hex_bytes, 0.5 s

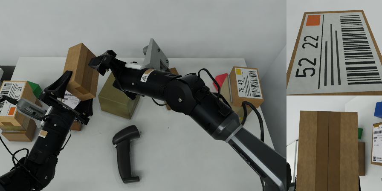R -77 446 357, -75 43 51, 51 86 3, 93. L -147 475 343, 35 -22 91, -49 -87 -2, 80. Camera 779, 2 83 55, 100 -3 0

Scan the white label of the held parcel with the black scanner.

65EADD6DF5E674769A0028AE7AA7CE844827A24942
